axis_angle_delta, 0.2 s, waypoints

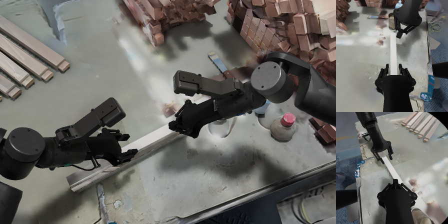R 409 -100 110, 33 67 -67, 90 -44 0, 0. L 423 9 88, 3 -72 -69, -100 -5 0, 37. Camera 125 59 766, 43 -22 -87, -46 -89 0

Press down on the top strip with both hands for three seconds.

right position: 0.3 0.6 -0.4; rotation: 0.01 -0.04 -1.00 0.3
left position: -0.1 1.5 0.0; rotation: -0.70 0.60 0.38 0.3; gripper: 3.8
